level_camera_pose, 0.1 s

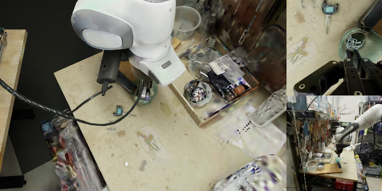R 14 589 311, -1 100 0, 13 0 99, 10. Camera 673, 1 89 45, 100 -1 0
R503647328499600500513500599010

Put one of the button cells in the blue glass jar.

R501648331501600500513500599000
